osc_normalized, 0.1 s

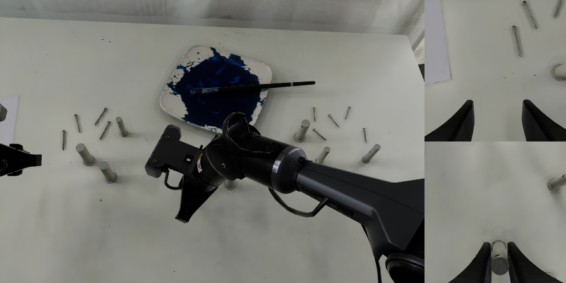R 258 37 90, 15 32 -94, 93 -37 2, 13. L 297 371 113, 48 0 -88, 1 -100 1, 39. Camera 4 0 716, 49 -1 -87, 2 -100 2

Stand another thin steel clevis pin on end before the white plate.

[0.014, 0.022, -0.031, -0.002, 0.001, 0.010, 1.00, -0.004, -0.004, 0.000, 0.000, 0.000, 0.000, 0.20]
